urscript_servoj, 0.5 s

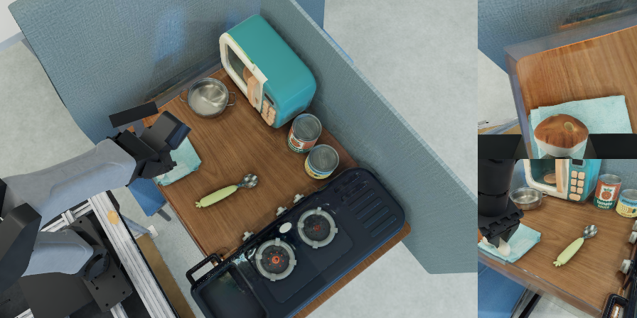R joints 15 84 39 -31 -25 -56, 223 101 26, 10 47 -88, 97 -26 -3, 13. Camera 226 -214 889, 17 24 -95, 81 -59 0
servoj([0.2619, 1.4623, 0.6747, -0.5395, -0.4436, -0.9843])
rq_move(209)

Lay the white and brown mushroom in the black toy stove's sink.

servoj([0.1422, 1.2822, 0.7725, -0.7052, -0.3764, -0.7582])
rq_move(255)
